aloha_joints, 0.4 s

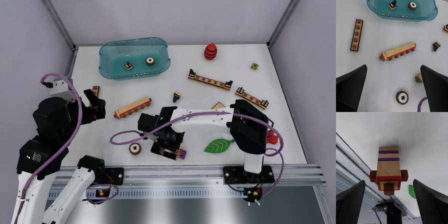R joints 71 109 79 -60 0 2, 97 -14 60, -1 -2 -100, 94 -35 0, 74. L joints -16 26 53 -50 -12 -20, 187 279 284, 93 -5 -38, 5 -97 25, 86. Camera -165 17 872, 48 0 -88, -1 -100 -1
[-0.274, 0.459, 0.932, -0.867, -0.206, -0.350, 1.00, 1.237, 1.910, 1.371, -1.056, 0.000, 0.029, 0.86]

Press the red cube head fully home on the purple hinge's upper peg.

[-0.274, 0.459, 0.932, -0.867, -0.206, -0.350, 1.00, 1.232, 1.921, 1.346, -1.000, -0.011, 0.025, 0.86]
